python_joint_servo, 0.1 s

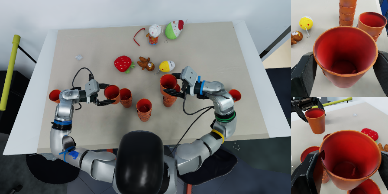R joints -65 -67 -2 -12 69 74 48, 286 -114 296, 43 83 -36, 89 -46 0, 67. L joints -33 78 2 -2 -51 32 -73, 293 124 223, 17 -90 -39, -98 -19 0, 65. Camera 2 1 872, 38 -3 -93, -9 -100 0
right.servo_j([-1.137, -1.168, -0.038, -0.208, 1.198, 1.287, 0.837])
right.gripper.move(0.067)
left.servo_j([-0.583, 1.359, 0.034, -0.036, -0.884, 0.559, -1.271])
left.gripper.move(0.065)

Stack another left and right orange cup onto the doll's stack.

right.servo_j([-1.134, -1.169, -0.045, -0.196, 1.195, 1.278, 0.841])
right.gripper.move(0.055)
left.servo_j([-0.805, 1.317, -0.047, -0.256, -1.051, 0.812, -1.116])
left.gripper.move(0.055)
